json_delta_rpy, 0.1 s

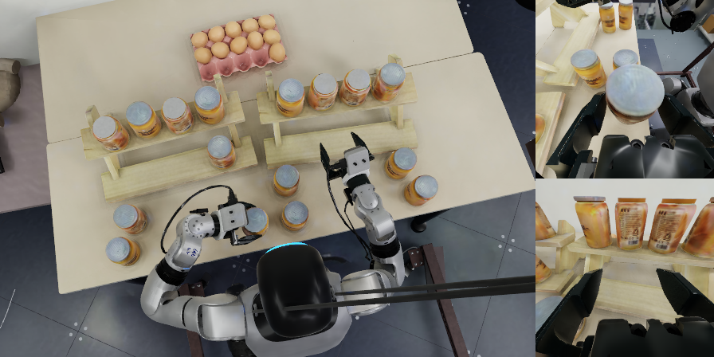R 345 -177 150, 96 18 -20, 18 -98 -1, 74. L 199 46 116, 2 -84 -54, -100 -3 1, 64. Camera 12 48 1270, 24 -4 -97, -17 -99 0

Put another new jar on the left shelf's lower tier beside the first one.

{"left": {"position": {"x": -0.3, "y": -0.1, "z": -0.3}, "grip": 0.27}}
